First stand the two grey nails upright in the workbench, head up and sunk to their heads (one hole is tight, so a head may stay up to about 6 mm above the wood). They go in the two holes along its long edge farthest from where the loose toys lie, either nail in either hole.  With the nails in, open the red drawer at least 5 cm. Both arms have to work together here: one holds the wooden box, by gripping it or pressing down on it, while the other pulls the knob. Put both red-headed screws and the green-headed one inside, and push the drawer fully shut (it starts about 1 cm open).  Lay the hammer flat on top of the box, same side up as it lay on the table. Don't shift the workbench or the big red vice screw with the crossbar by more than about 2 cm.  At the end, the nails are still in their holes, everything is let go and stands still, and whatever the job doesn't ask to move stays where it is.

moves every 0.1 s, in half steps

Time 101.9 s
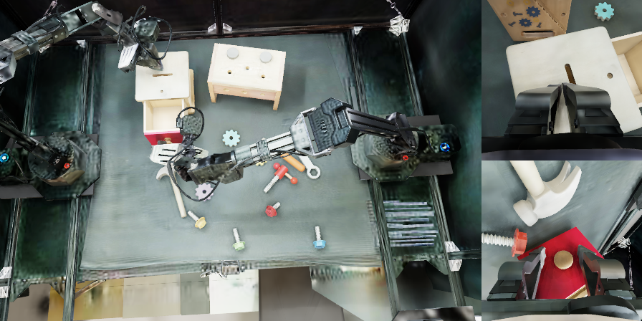C574 R449741333453569556415447493043 L447722385558579481521509597000

R531436438 L500424498
R524434450 L502444500
R519444465 L500468500
R516456475 L502484500
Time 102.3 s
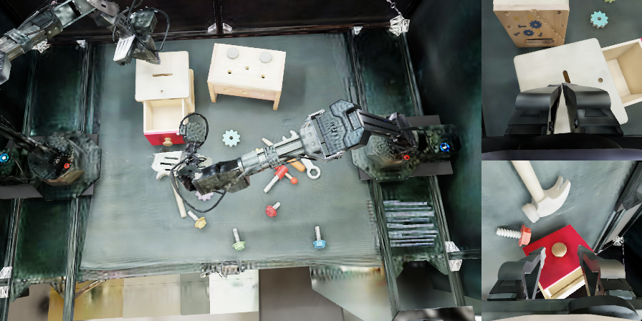C574 R452734327453569555415447493043 L446716385558579480521509597000

R511460481 L502488500
R509462481 L502490500
R506462478 L502490500
R506462480 L502490500
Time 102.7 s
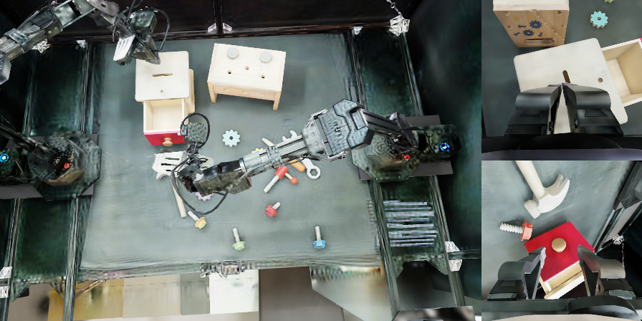C574 R453731326454569556415448493043 L446716385558579480521509597000

R506462480 L502488500
R504460480 L502490500
R501464482 L502490500
R501472484 L502490500
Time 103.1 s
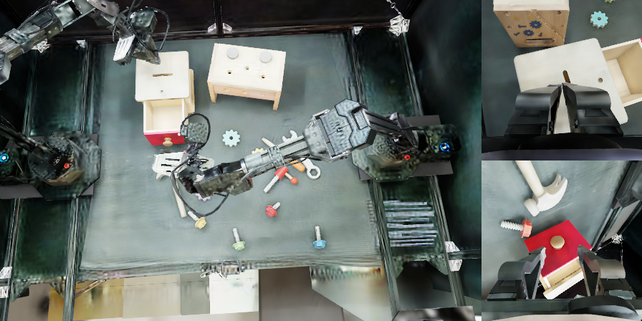C574 R454729325454569556415448493043 L446715385558579480521509597000

R501472486 L502490500
R501476488 L502490500
R501476486 L502490500
R501476486 L500494500
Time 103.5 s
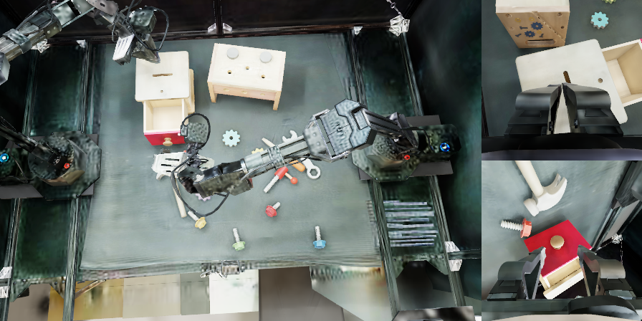C574 R454729325454569556415448493043 L446714385558579481521508597000

R503476488
R501476486
R501476488
R501478486
R501476486
R503478486
R501478486
R501478486
R501476486
R501478486
R526470500
R551464516
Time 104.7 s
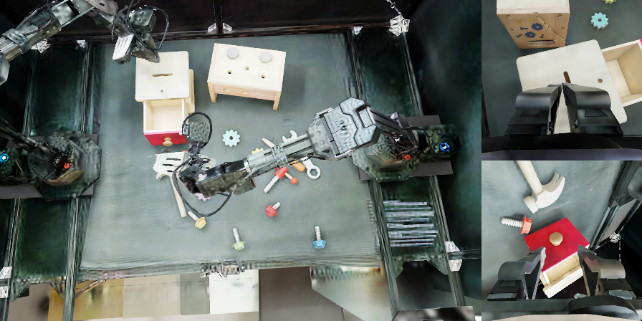C574 R456726324452569555416447493043 L446714385558579481521508597000

R566470531
R573478542
R575480546
R574484550
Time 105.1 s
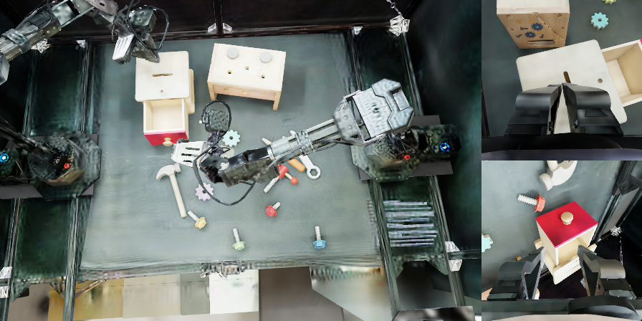C574 R467720329451568554416446492043 L446714385558579481521508597000

R574486552
R576488552502504496500
R575488548
R575490548
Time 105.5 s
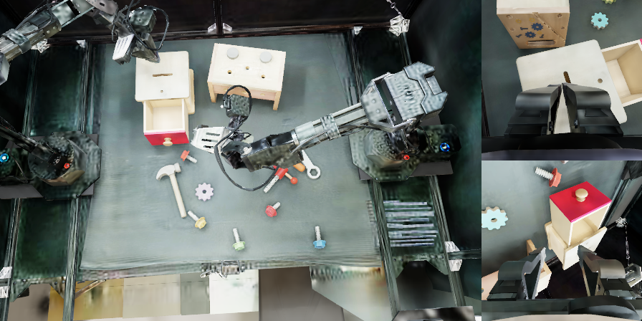C574 R479715336451568554416446493043 L446714385558579481521508597000

R577492548
R575494548
R575494548 L525496488503508508514
R577494548500502494500 L548492474505516514507
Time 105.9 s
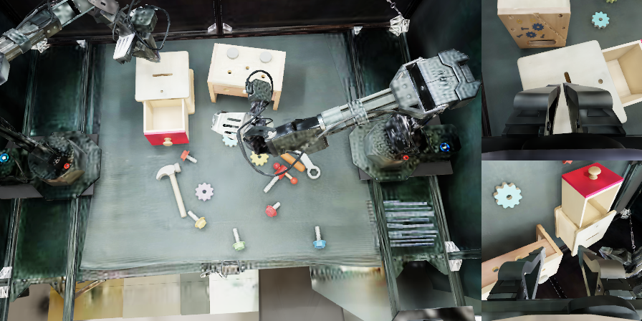C574 R491710343451568555417445493043 L448713385556581482522507597005

R575496548503500492500 L567492461505522518500
R577498546503502492500 L567496457504522520500
R577498546500502494500 L563502461506518525500
R575500544500502494500 L559504462506516523505
